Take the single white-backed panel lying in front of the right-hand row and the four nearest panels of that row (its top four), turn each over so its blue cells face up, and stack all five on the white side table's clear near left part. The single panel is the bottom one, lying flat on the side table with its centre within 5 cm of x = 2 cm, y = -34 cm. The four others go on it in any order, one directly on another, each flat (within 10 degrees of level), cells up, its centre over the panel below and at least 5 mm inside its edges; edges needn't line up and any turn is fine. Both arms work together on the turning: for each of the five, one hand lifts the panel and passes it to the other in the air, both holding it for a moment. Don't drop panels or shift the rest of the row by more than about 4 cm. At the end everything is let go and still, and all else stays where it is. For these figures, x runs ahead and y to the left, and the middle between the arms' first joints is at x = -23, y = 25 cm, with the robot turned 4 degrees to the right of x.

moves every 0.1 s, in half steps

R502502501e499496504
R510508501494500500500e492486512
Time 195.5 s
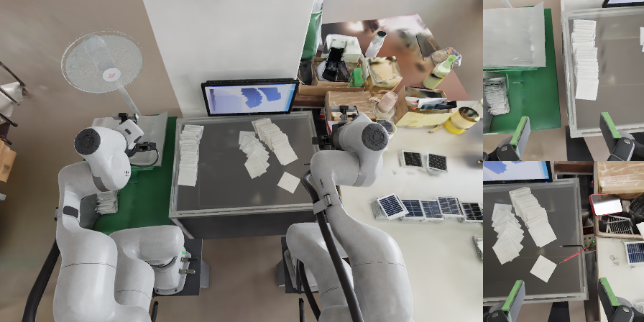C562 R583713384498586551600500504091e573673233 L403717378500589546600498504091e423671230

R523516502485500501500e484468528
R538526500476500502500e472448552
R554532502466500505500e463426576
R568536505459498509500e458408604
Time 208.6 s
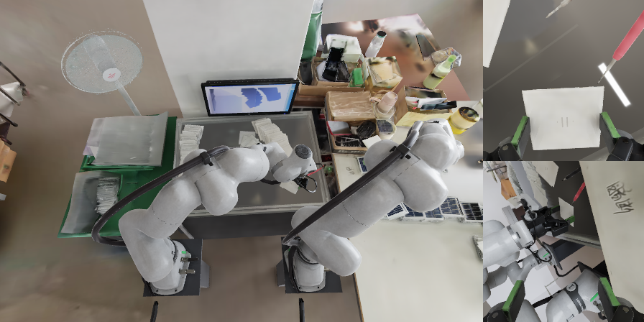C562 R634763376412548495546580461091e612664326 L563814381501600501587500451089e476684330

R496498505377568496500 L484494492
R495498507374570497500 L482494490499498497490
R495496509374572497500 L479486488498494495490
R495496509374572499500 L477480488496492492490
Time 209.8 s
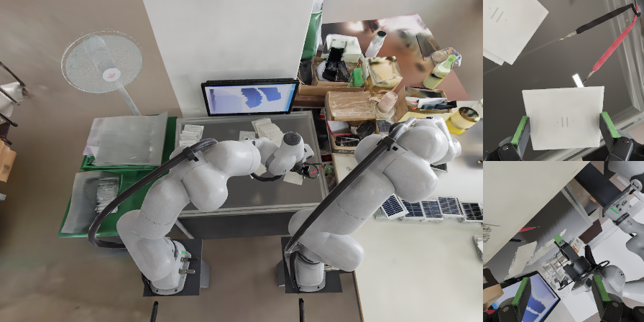C562 R631763377413549494471440425073e607663332 L566797386520598499593481469089e468675329

R427494545465522505460 L525414519495472479490
R422494547463524502460 L529410525493470478490
R429492541468524502466 L528418522493472478490
R424490543466524501475 L529420525493472478490
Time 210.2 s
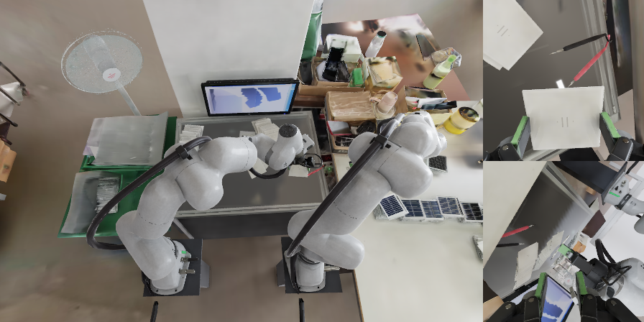C562 R620763383412547493466427441035e603662333 L571787390531595500593470481089e465672329

R421488545464526500485 L531422526491470476490
R431490540470524500495 L525434519492474480490
R426490542470524500500 L521440514491476482490
R423490545466526499500 L516444508493476483490
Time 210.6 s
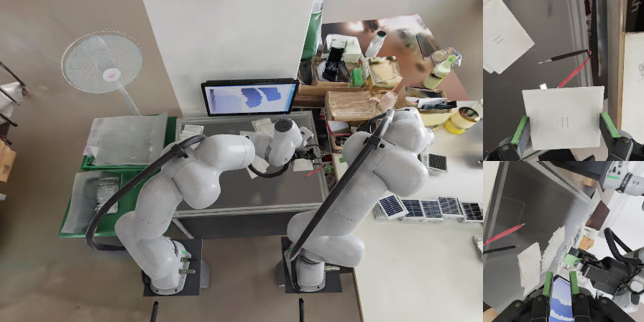C562 R610763389412547493460419458025e598660333 L574779394540592502591460493089e463671330

R434490539470524500500 L514452503494480485490
R429490541470524500500 L507460498494484487490
R429490541470522500500 L500466494495486490490
R431490540472522501500 L494470492494488492490
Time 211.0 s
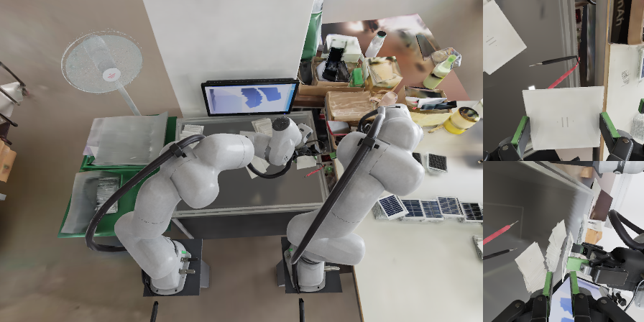C562 R602763393412548494455415473025e594658332 L577776396545589503589455499089e463670330

R449492531480516502500 L491476489495490496490
R457492527482516502500 L489478488496494499490
R464492526484514503500 L490480486496494499490
R466492526487514502500 L490482486
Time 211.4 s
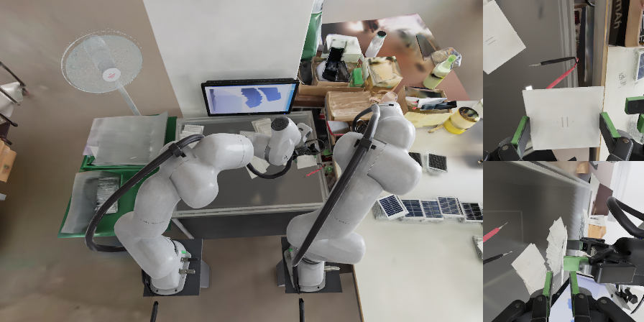C562 R595763397412548494453413487025e591657332 L577775396547588503588453501089e462670330

R467492527489512502500 L490482486
R468492525490512503500 L489484488
R471490522490510503500 L492488493
R474492521493510502500 L495494496
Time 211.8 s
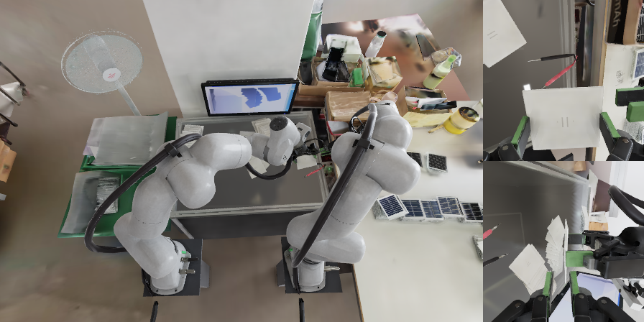C562 R591763399412548494453412493025e590657332 L576772395547588503588453504089e460668329

R476492521493510502500
R476492521493510502500
R481490517495508502500 L501504503
R487492514499506504500 L503502503
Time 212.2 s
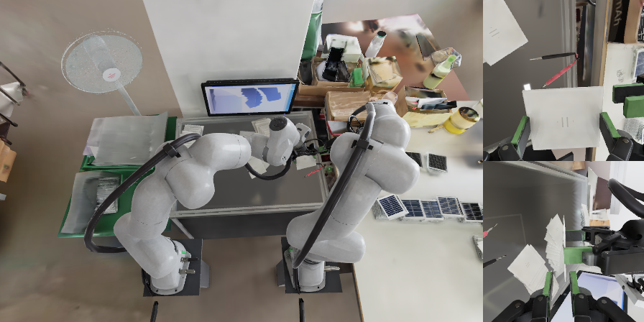C562 R589762400412548494452412498025e590656332 L575772394547588503588453504089e460667329

R489492513501506503500 L502502505
R492492512501506503500 L502502505
R492492512501506503500 L503502503
R492492512501506503500 L503502503
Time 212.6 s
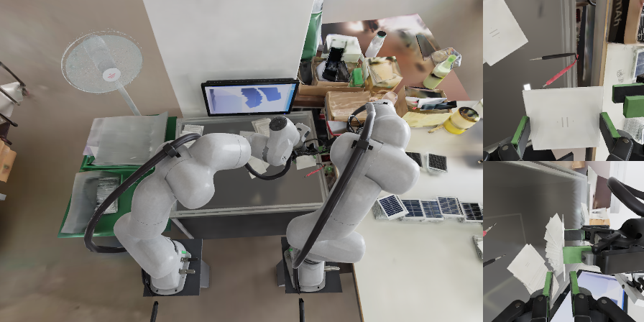C562 R589762400412548495452412498025e589656331 L575772394547588503588453504089e460667329

R492492510 L503502503
R496494505 L503502503
L503502503
L503502503
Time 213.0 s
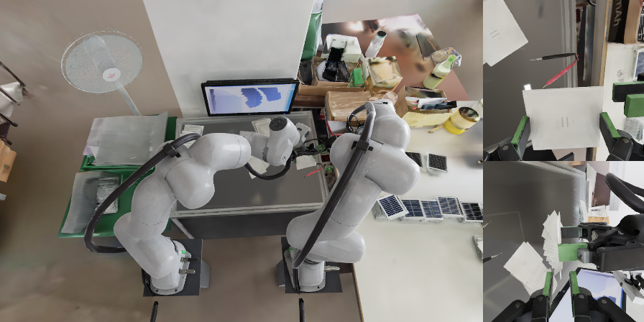C562 R587761402412547496453412499025e589656331 L575772394547588503588453504089e460667329

L503502503
L503502503
L503502503
L503502503
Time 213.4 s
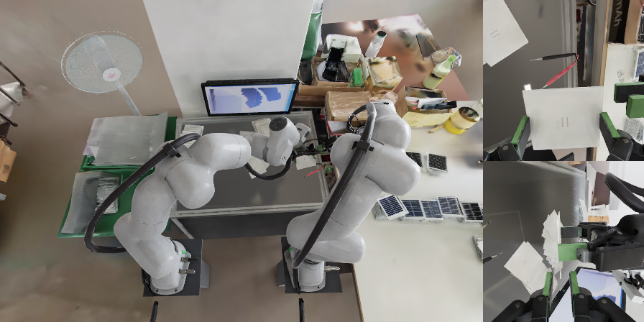C562 R588761401412547497453412499025e589656330 L575772394547588503588453504089e460667329

L504500501
L504500501
hold
hold
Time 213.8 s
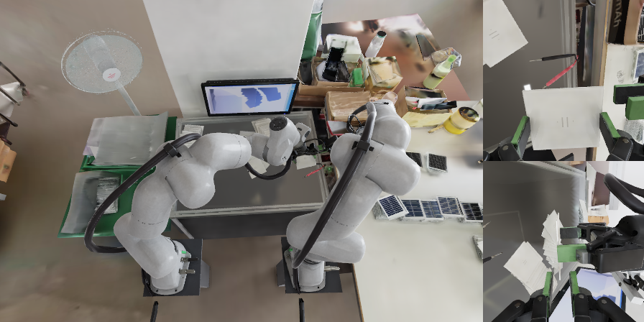C562 R588761401412547497453412499025e589656330 L576773395547588503588453504089e460668329

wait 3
R491508501
R483516500
R470524500498498499500
R462530500
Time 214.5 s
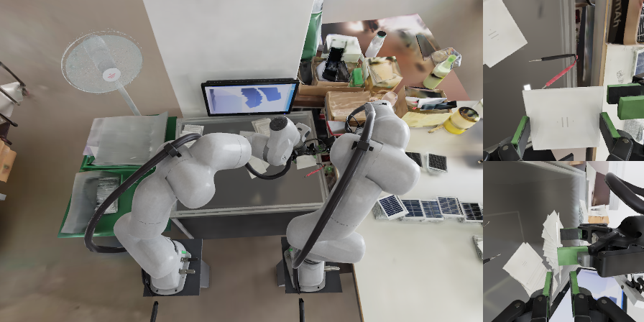C562 R586762401412547497453412499025e589656331 L576773395547588503588453504089e460668329

R456532498
R454532499496500499500
R466524499
R479514499
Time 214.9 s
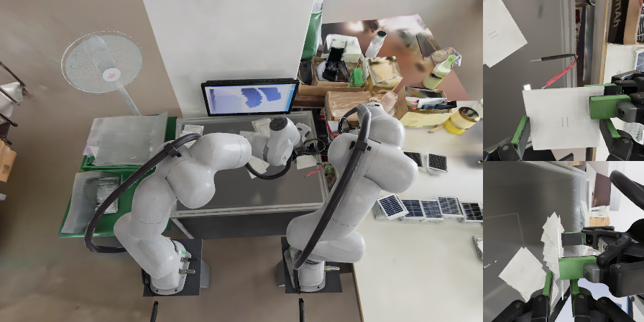C562 R580767401412547496453412500025e588656331 L576773395547588503588453504089e460668329

R492506499500500500475
R497502501500500500475
R497502501500500500478
R497502501501500498488
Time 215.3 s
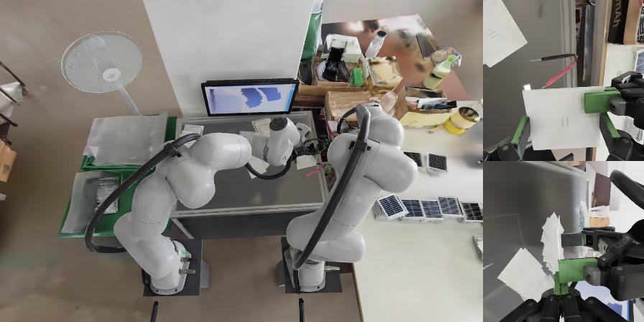C562 R579767401412547496453412500003e588656331 L576773395547588503588453504089e460668329

hold
R500502500
hold
hold
L500498500500500500514
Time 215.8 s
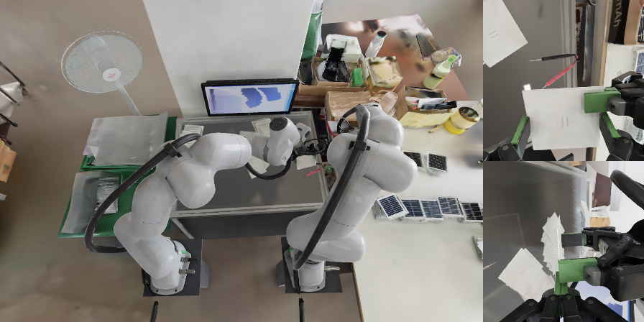C562 R579767401412547495453412500002e587656331 L576773395547588503588453504089e460668329

hold
L500496500
L498494499
L494488500
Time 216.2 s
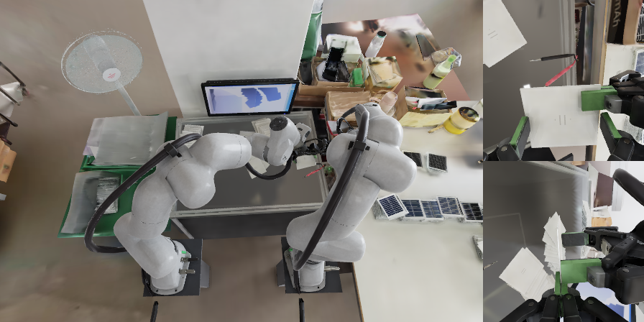C562 R579768401412548496452412500002e587656331 L576772395547588503588453504091e460668329

L490482499
R501496498 L477472498502498505500
L465464498504494508500
R525486496512494502498 L454462499504490512500
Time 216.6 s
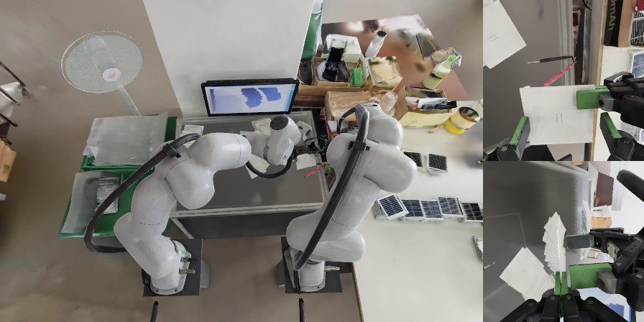C562 R579767401412548496452412500002e587656331 L576769396547588505588453504091e460667328

R549474494524486504498 L446466498506486515500
R575466486535480504498 L442474497505486516500
R593462475541474504498 L442482495505486516500
R578472476531478502498 L451490494502488511500
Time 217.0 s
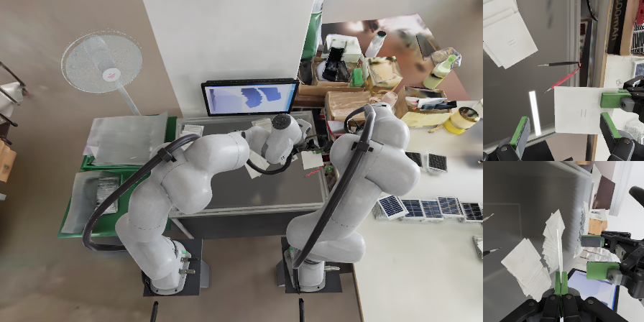C562 R588763400412548499453413483002e589655330 L572765397541591511590458508091e459664324

R578478470531476502498 L455496495502490511500
R576482463533474503498 L454500497502490511500
R570488463529474502498 L458502498502490511500
R579490455529474502498 L460502499502490511500
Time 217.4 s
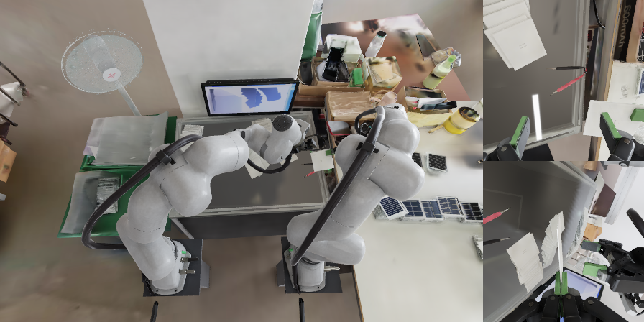C562 R598760396412548500455418465002e592655328 L569765398537592515591461512091e459663322

R583494450531474502498 L460502499502490511500
R583498450528474503498 L460502499502490511500
R587502445530474504498 L461506501502490511500
R588506441530472504498 L461508501502490511500
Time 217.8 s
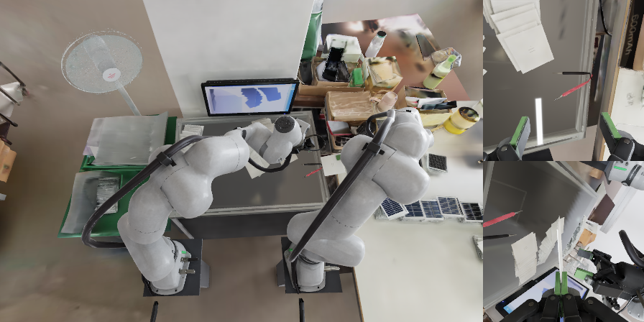C562 R608759389412548500459425448002e595656327 L566766400532593519592465516091e459663321

R585510443530472504498 L464508500502490511500
R589514440530472504498 L466512501502490511500
R589516438530472504498 L469514504502490511500
R587516439528472503498 L471516505501490511500
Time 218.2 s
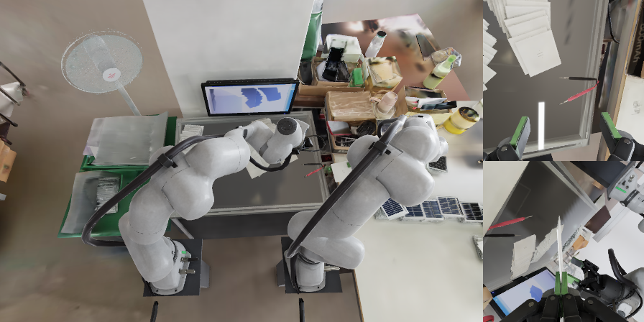C562 R618759381412548500463434434002e599657327 L564767401528594522593468519091e460663321

R587518437528472503498 L472520507502490511500
R586520435528472503498 L476524509503490510500
R580520439526474505498 L478526509503490510500
R581524437528474505498 L482530511503490510500
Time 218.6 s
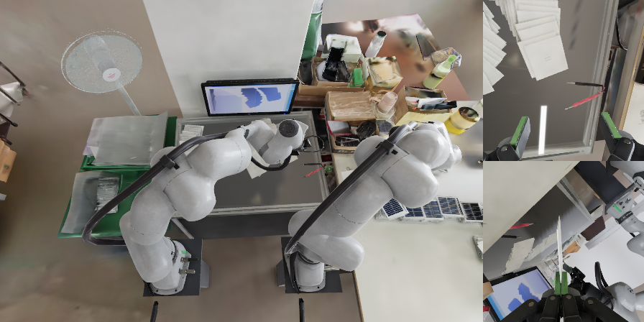C562 R629762372413549500470447420002e605660327 L562770402522594525593472523091e461663320

R584528436528474505498 L483532513502490511500
R572526444524476504498 L485528512503492510500
R554520461555458506498 L488530515503490510500
R533512478588440507498 L490532518502488511500
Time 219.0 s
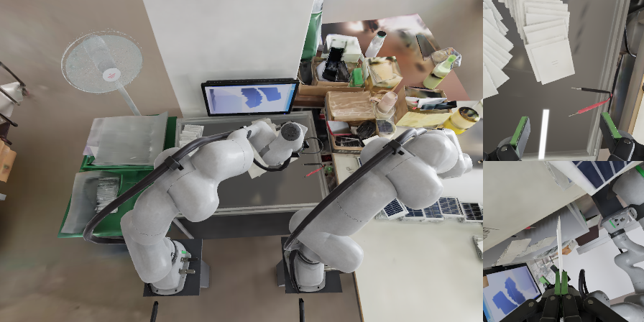C562 R638765365413549501481467408002e609662327 L560774403518595527593475527091e463665320

R519506488614424506498 L491536520504488512500
R513504492627418506498 L494540523504488512500
R513502492632418505498 L496542524504488512500
R513502492636418505498 L496544524504488512500
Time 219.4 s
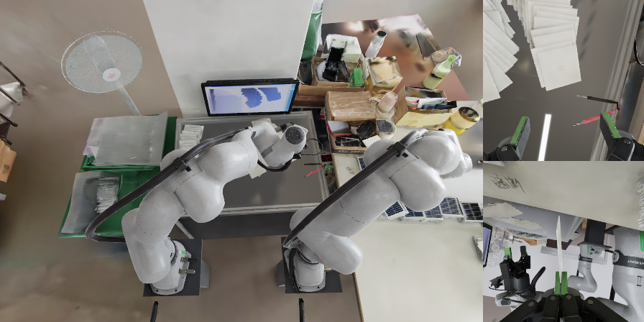C562 R638765365412548499517530406002e612663326 L559779405512595530592479531091e467668320

R514502490638418505498 L498544523504488512500
R514502490638418503498 L498544523506488513500
R513528486613432503498 L499544521506490513500
R514554484589446501498 L501544522504490512500
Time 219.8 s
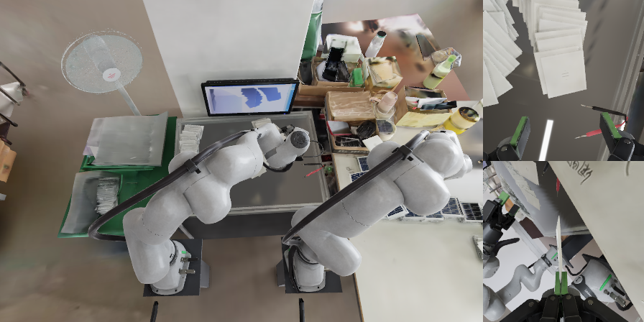C562 R638766365412547499542578453002e614664324 L559785407506594533592482536091e472672321

R513580481568458500498 L502542520504490512500
R507600479557464501498 L501542522505490510500
R503602480552466503498 L501542522505490510500
R500596481551466505498 L502542520505490510500
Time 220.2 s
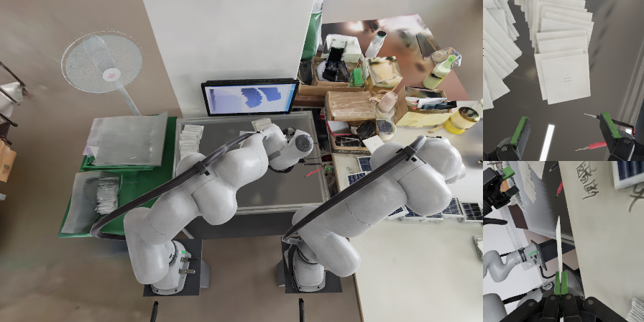C562 R639777363412548500548587486002e617666325 L560790409500594535591485539091e476677321

R501576485537474504498 L502540518505490510500
R502558488523482502498 L502540518505490510500
R503540491512488502498 L503538516505492510500
R503530491506490500498 L503538516503492510500
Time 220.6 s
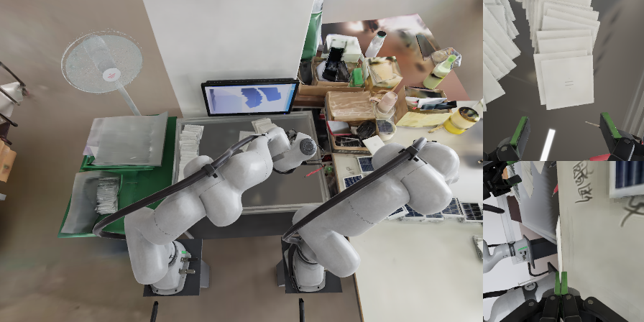C562 R638784362412547499547588498002e620670326 L560796410496593537589487543091e480682321

R505522491504492501498 L503536516503492510500
R505520491504492501498 L502534518503492510500
R505518491504492501498 L503534516503492510500
R505518491504492501498 L503532516504492508500
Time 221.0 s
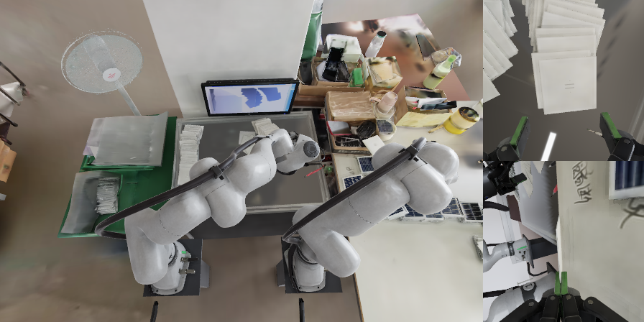C562 R638785362412547499547588499002e620670327 L561800411492592537588490546091e483687322

R505518491502494501498 L504532514504494508500
R505518491502494501498 L502530511504494508500
R505514491502494501523 L501528511504494508500
R506510496502496501523 L501526511504494508500
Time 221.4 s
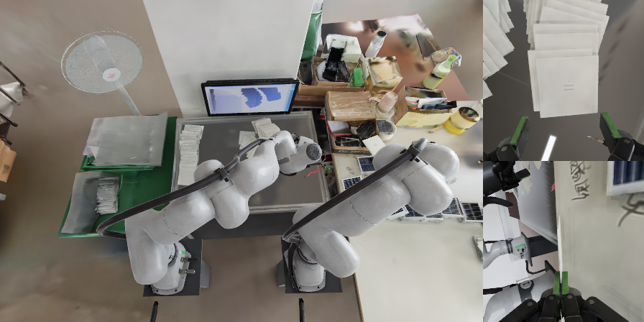C562 R638786361412547498547588501009e621671326 L562804412489592538587491548091e485691322

R511508499502498501521 L501522511504494508500
R518510504500500500511 L501522511502496507500
R524510504 L499520510502496507500
R530512504 L499518510502496505500
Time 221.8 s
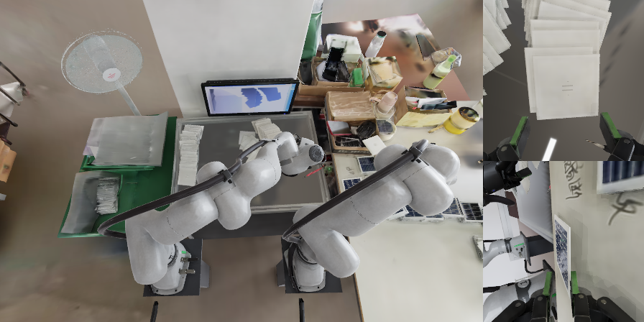C562 R639788361412547498547588502025e623672327 L563807412486591539587492549091e487694322

R537510504 L497516509502496505500
R541506504 L497514508502496505500
R544500502 L495510507
R546494501 L495508507
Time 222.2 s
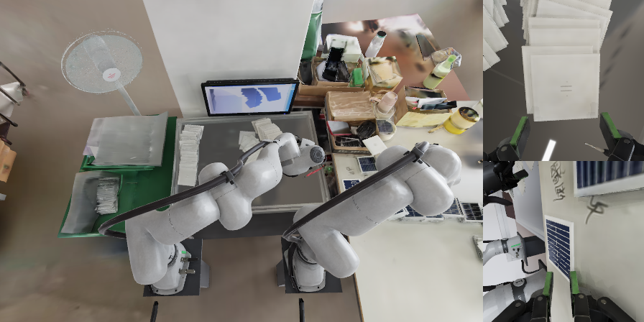C562 R645790362413549498549587502025e625675327 L564809413485591540586492550091e488696322

R545464505484506503500 L494506506
R544438509470514502500 L492506506
R531440509472514503500 L492504506
R511430517468514502500 L492504504
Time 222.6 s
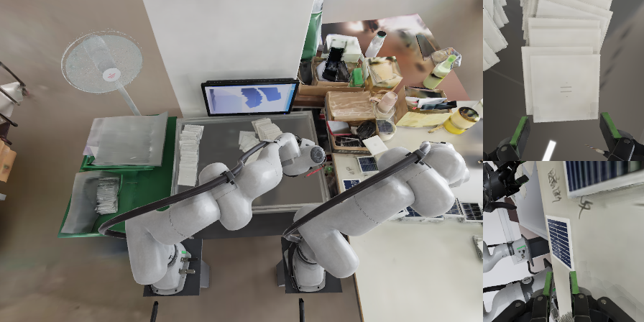C562 R651785363412548498548587492025e627676327 L563809413485591540586492550091e488697323

R492430518468514502500 L494504504
R480428521468514502500 L497504503
R477428524472514501500
R478440520478512501500
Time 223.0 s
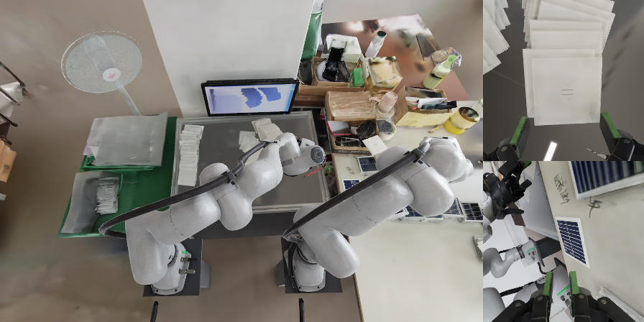C562 R650778365412548496548586480025e625675327 L563809414484590540586493551091e488698323

R477448517478512501500
R476454515478514501500
R474458514478514501500
R474460514480514502500
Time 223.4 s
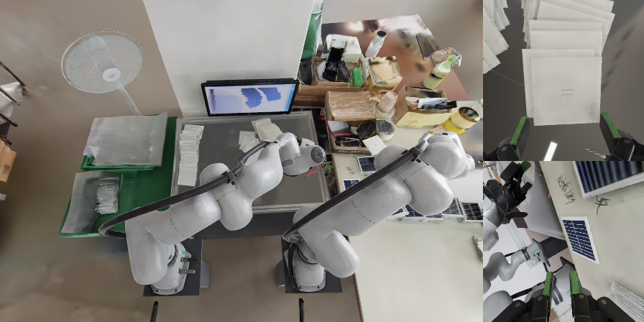C562 R649775366413548495548583472025e623673327 L563809414484590540586493551091e488698323

R472460514482514502500
R470462513482514502500
R470462513482514502500
R471464509487514502500
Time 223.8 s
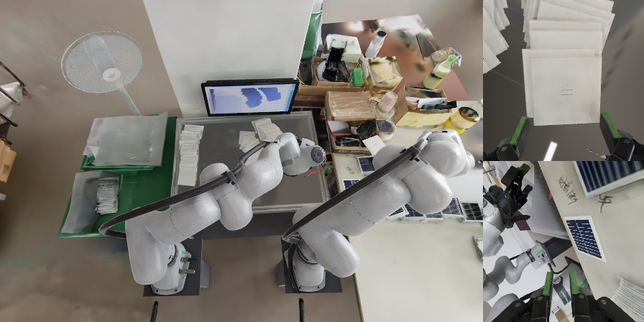C562 R648772368413548495547581465025e622672327 L563809414484590540586493551091e488698323

R474468508489512502500
R477472505492510504500
R477476505493508502500
R479478505495508502500
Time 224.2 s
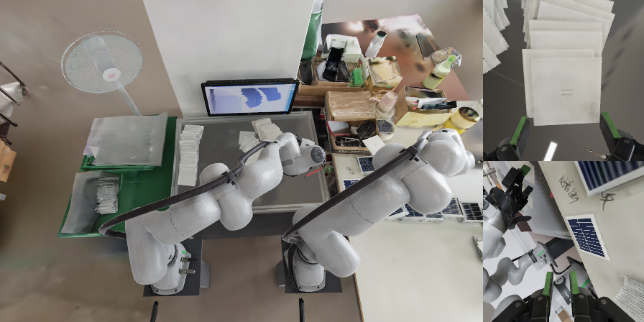C562 R647771368413548495546580462025e621671327 L563809414484590540586493551091e488698323

R479478505495508502500
R482478504495506502500
R487484502
R493492502
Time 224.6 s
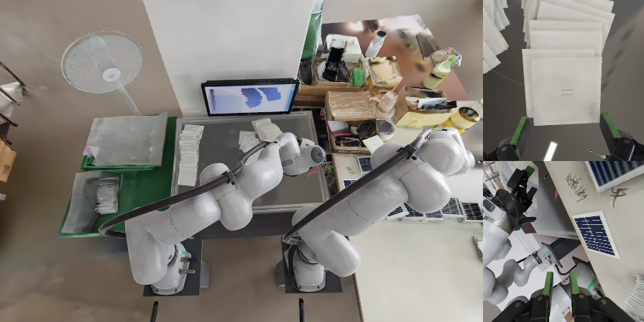C562 R645769368412547497545580460025e619669327 L563809414484590540586493551091e488698323

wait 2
R503504499
R504504501
R504504501
R504504501
R504504501
R504504501
R504504501
R504504501
R504504501
R504504501
R504502501
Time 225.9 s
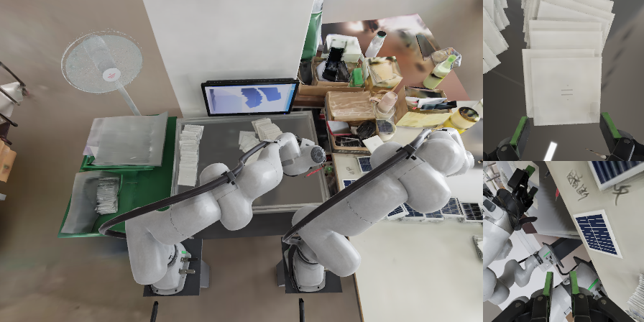C562 R644768368412547497544580459025e619669327 L563809414484590540586493551091e488698323

R506502502
R506500502
R506500502
R504500501
hold
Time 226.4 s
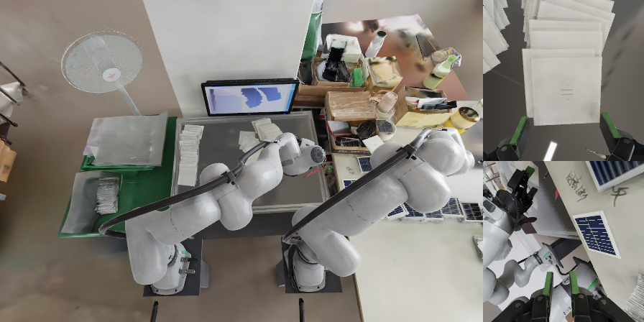C562 R645768368412547497544580459025e619669327 L563809414484590540586493551091e488698323

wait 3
L498502499
L496508501498502499500
L495512502
L494514504
L495516507
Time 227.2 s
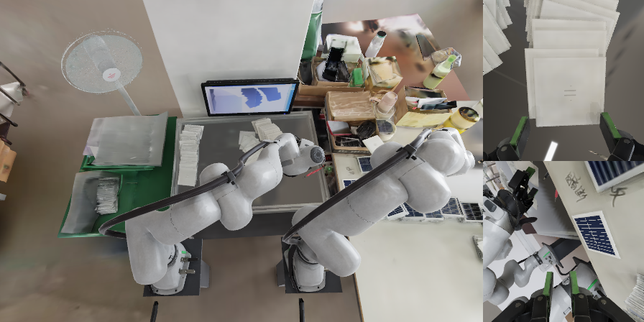C562 R645768368412547497544580459025e619669327 L562810413483590539586494551091e488698323

L499518510497502497500
L501516509
L505516510
L513516506499506497500
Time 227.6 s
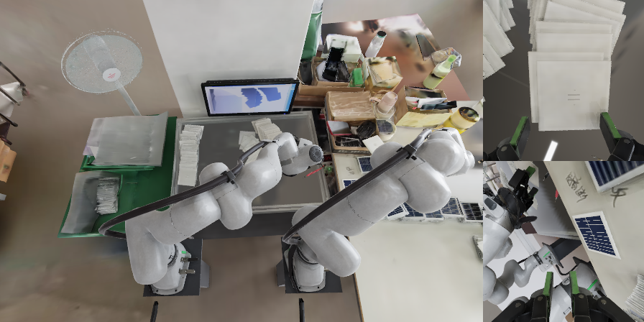C562 R645768369412547497544580459025e619669327 L560811414482591538585494552091e488698323

L518514502499506497500
L523514502499506497500
L523514506499506496500
L525514508
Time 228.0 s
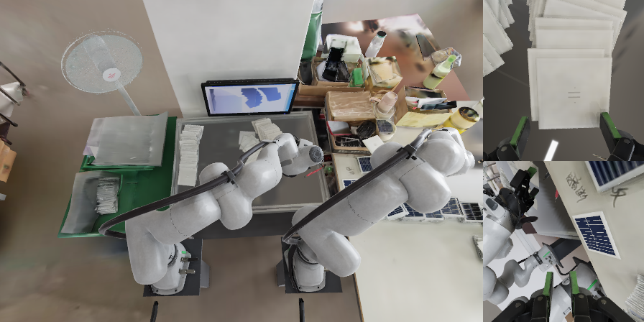C562 R645768368412547497544580459025e619669327 L561811413483591538585495552091e488698323

L525514513
L527516514499504497500
L528516516
L526518517497502501500
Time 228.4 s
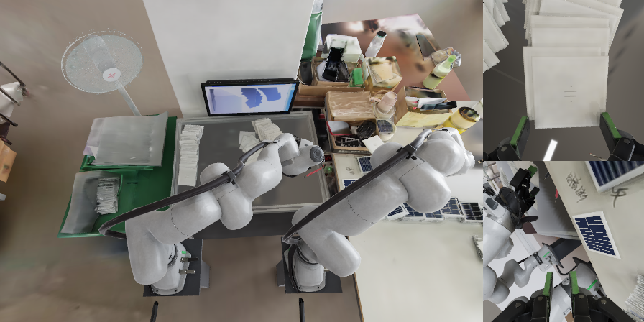C562 R645768368412547497544580459025e619669327 L562812414483591538585494552091e488699323

L524518517496500505500
L522518516495500507500
L522520516494502506500
L522520516494502506500
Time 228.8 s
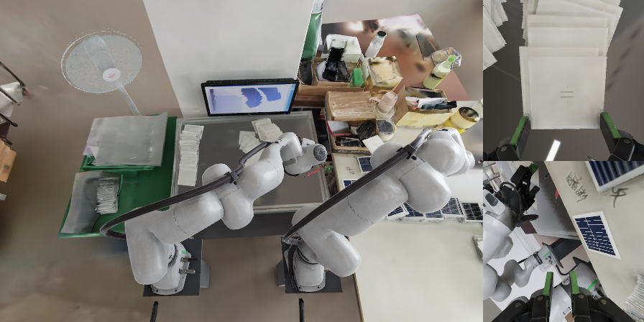C562 R645768368412547497544580459025e619669327 L563812414480591537585498553091e489703325

L522520516494502506500
L520522515494502504500
L521522514
L519520513
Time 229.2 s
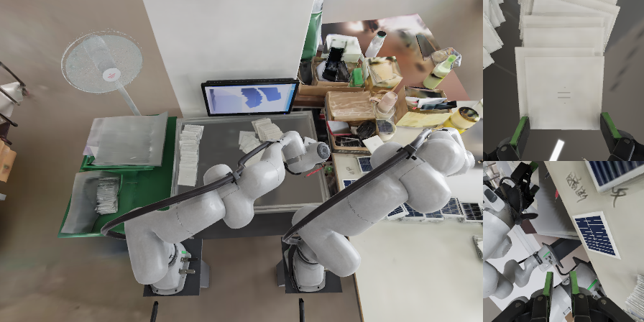C562 R645768368412547497544580459025e619669327 L564813415476591534584502554091e490707326

L517520512
L515520512499504497491
L514520509499502497491
L513518506499502497492
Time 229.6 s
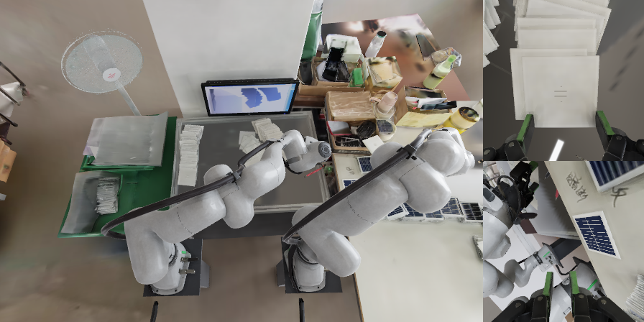C562 R645768368412547497544580459025e619669327 L565812416477591535585501553082e490708327

L507526505
L505524504
L507522505
L508518503
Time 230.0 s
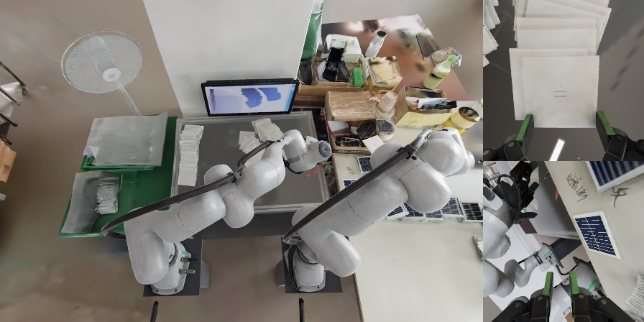C562 R645768368412547497544580459025e619669327 L565812416476591534585502553082e490709327

L508516501
L500500500500500500500
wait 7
L500500500500500500509
L500500500500500500509
L500500500500500500507
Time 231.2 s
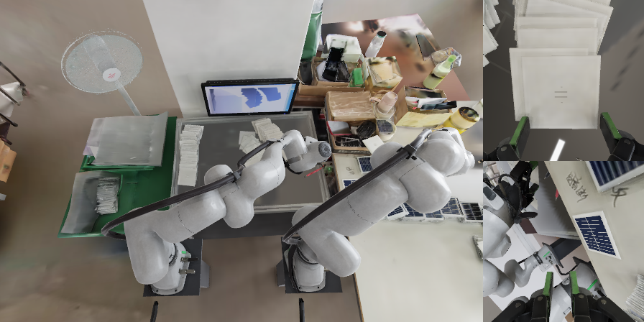C562 R645768368412547497544580459025e619669327 L565813416476591534585502553091e490709327

L502496501
L502494501
L502494501
L502494501
L502494501
L502494501
L502494501
L501486498503502497500
L499476497504502495500
L494476492505504493500
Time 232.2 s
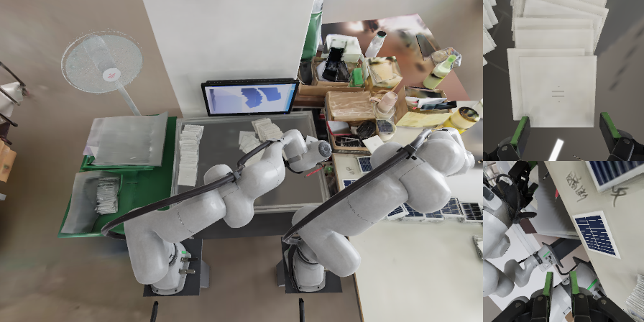C562 R645768368412547497544580459025e619669327 L566812416477591534585501553090e490709327

L486478487507504492500
L481484483506504494500
L477492481508504494500
L477498481508502494500
